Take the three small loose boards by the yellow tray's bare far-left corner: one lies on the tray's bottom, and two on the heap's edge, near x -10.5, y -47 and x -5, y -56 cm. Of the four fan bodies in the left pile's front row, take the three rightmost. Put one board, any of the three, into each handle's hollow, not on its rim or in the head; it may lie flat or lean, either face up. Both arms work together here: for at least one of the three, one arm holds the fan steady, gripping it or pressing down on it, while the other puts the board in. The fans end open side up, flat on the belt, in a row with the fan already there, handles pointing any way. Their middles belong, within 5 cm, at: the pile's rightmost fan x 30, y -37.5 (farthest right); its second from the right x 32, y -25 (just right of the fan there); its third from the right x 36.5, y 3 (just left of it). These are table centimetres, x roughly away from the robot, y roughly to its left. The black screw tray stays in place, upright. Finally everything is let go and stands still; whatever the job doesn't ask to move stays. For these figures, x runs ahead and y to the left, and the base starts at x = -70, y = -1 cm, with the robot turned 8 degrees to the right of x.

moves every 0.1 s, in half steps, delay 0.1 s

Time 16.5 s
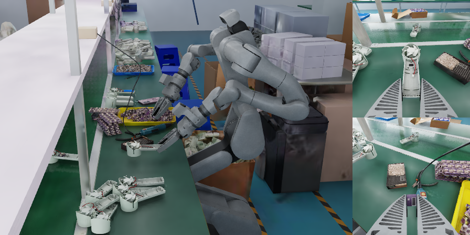C520 R476676744449575458437501578024e585608824 L483684669425566500500500600046e622633638 E500533

R491484403512458497490 L489496553500526502490
R487488426512468499490 L489494555500526502490
R485488444510476501490 L489494553498526502490
R486492457506482501490 L489494551500524504490
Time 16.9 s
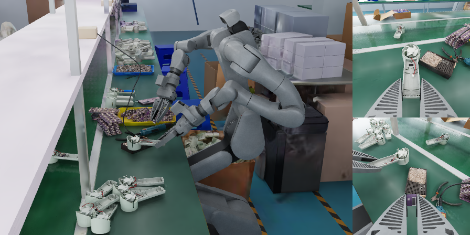C520 R476674726464580452419499559023e555603831 L481683680426566514518499598046e616637632 E500533

R490494461504484500490 L490494545500522504490e465520483
R493494463504486498490 L493496535498516502490e471520491
R477480466506488503490e417518488 L495498528498512500490
R463470461505486507490e390562472 L495498516500510500490
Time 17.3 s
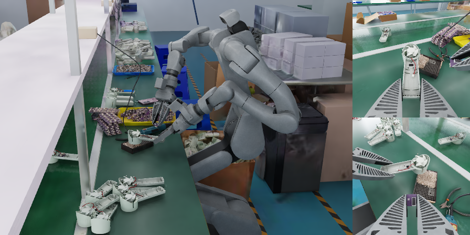C520 R479677719472582450414502551023e541600831 L480683689428565524531500595046e609641628 E500533

R460464452507482507490e374592448 L497498512500506502490
R460458428507474507490e343610419 L498498504
R465452402507466507490e313602395
R467448397507462507490e315570395
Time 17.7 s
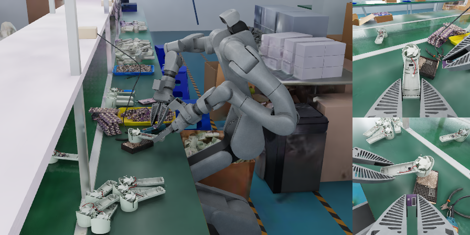C520 R478678719474584452414503551023e534608828 L480682691428564527535500594046e607642627 E500533

R471448403509460509490e326534402
R472454429507468511490e368506428
R470460459505480512490e420492457
R473472486501494508490
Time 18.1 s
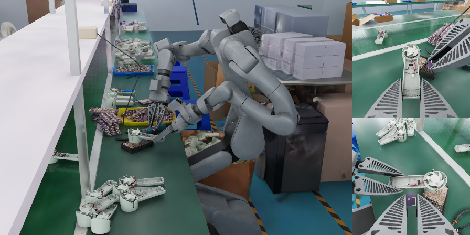C520 R475674705482585451407501536023e512617816 L479682691428564526534500594046e607642627 E500533

R490492499
hold
hold
hold
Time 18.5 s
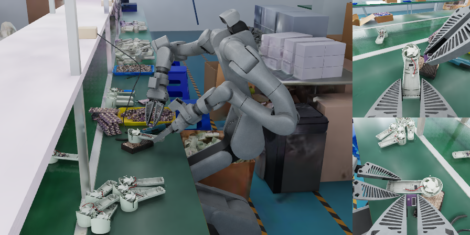C520 R473671704481585451406498534023e508617813 L479682691428564526534500594046e607642627 E500533

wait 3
R495502486
R491502471
R481498450
R473498439e451492461
R478502454e468484481
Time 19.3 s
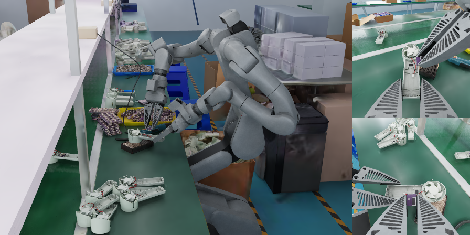C520 R473674698483586452406500534023e504618808 L479682691428564526534500594046e607642627 E500533

R470498473495500506490
R483508490
R494512495e503486512
R494516499e503480516
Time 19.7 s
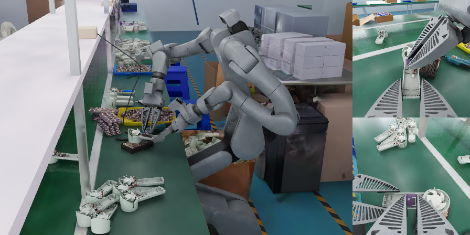C520 R470676693483585451406500533023e500617806 L479682691428564526534500594046e607642627 E500533

R486512501
R490512499
R498512498
R500508498e501490508
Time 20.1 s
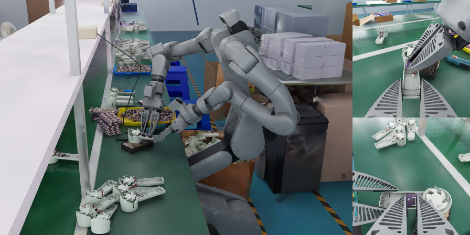C520 R469679694482585451406499533023e501616808 L479682691428564526534500594046e607642627 E500533

Re499486508
R488492499
R492494497
R496496498
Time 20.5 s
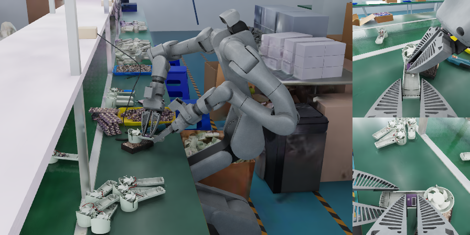C520 R470680694482585451406500533023e501614809 L479682691428564526534500594046e607642627 E500533

R496496498
R496498500
R496498500
hold
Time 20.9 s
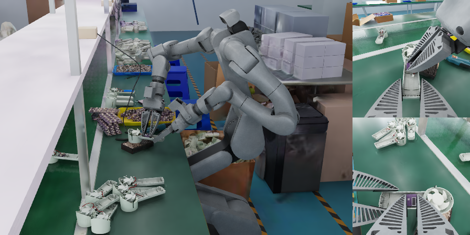C520 R469680693482585451406499533023e501614809 L479682691428564526534500594046e607642627 E500533

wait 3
R500500500500500500514
R500500500500500500511
R500500500500500500511
hold
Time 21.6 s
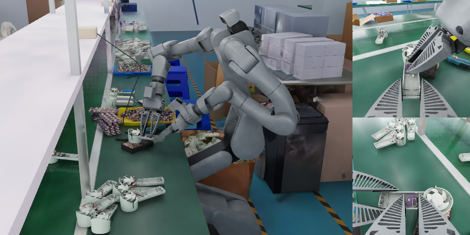C520 R469679693482585451406499533031e501614809 L479682691428564526534500594046e607642627 E500533

hold
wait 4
R500482500
R500466500
R502452520498506502500
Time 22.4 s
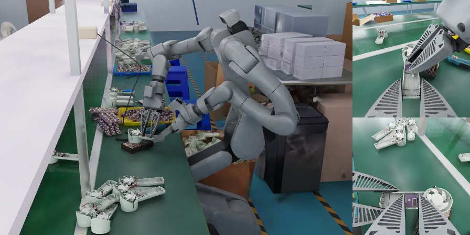C520 R469678693482585451406499534032e501613810 L479682691428564526534500594046e607642627 E500533

R504448543496510504500
R506474569496516504500e573446581
R510500583496520504500e610442593
R511512579496518504500
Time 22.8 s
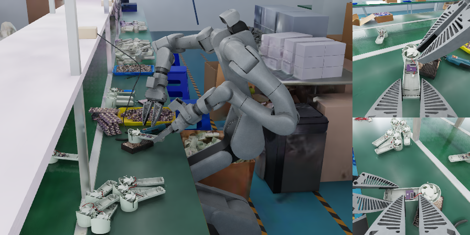C520 R470670702476583449409498541032e508605819 L479682691428564526534500594046e607642627 E500533

R512514567496514502500
R509514555498512500500 L483500506
R514518545498510498500 L469500513502502502490
R538534546497508492500 L431498528502504504490
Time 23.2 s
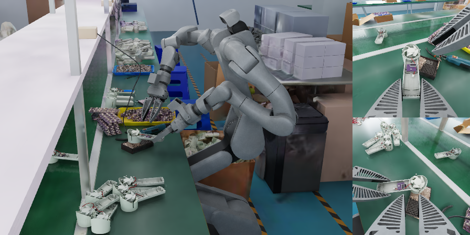C520 R468668712467580450413494549032e525599828 L478683691428564526535500594046e604644628 E500533

R545540552495510489500e619610493 L404500543503504506490e397562545
R543540580493518491500e662642481 L383494549503504506490e377560553
R540542610493528493500e707640475 L379494549503504506490
R535548644493538491500e746616473 L373492550502504504490
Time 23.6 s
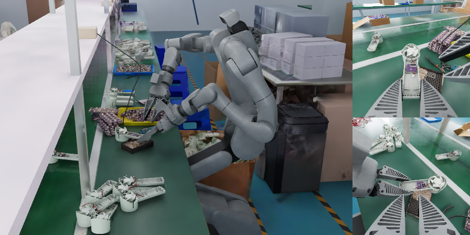C520 R470668712466577446412494548032e535609827 L460684699427562529537500593046e586654635 E500533

R536556670495544491500e772572473 L376494555
R536564694495550489500e790524469 L376490555502504502490
R537566702495554489500e787484459 L378490555502506502490
R527562703495560491500e759466440 L378492555500506500490
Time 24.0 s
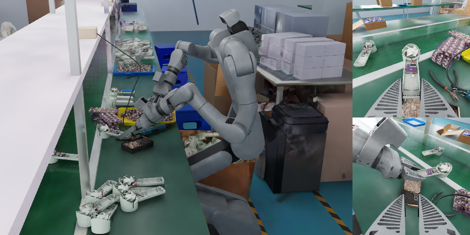C520 R469670731455573448422496563032e565622823 L437685709427562531539500592046e560658644 E500533

R518556689494560495500e706466427 L376490555
R494544648494558497500 L376488555500504498490
R464530623494556499500 L378488555500506498490
R446528610496552496500 L379486555500506498490
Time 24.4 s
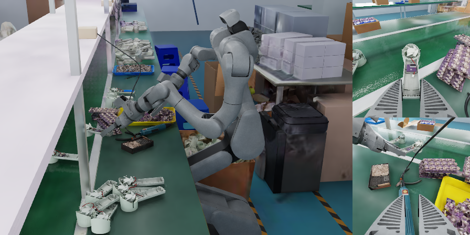C520 R468678764438572468453499588032e597621811 L414686719430563532542501591046e536653651 E500533

R439528605499550492500 L378488558
R436526585503538486500 L381488558500504498490
R438524567504526482500e365548528 L387490556500506498490
R435520555504516478500e360500562 L410502544
